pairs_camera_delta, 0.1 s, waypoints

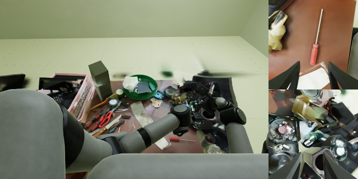R 369 72 726, -14 6 99, 70 -70 14, 33. L 227 212 681, 26 72 64, 5 65 -76, 44. Base. Camera 725, 0 -69 -72

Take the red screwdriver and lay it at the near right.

R: position x=-1 y=+0 z=+0 rotation rx=-0.1 ry=-0.2 rz=-0.2 grip=+1 | L: position x=-34 y=-20 z=-4 rotation rx=+0.4 ry=-1.6 rz=-2.0 grip=+1 | base forward=+0 left=+0 turn_left=+0.0
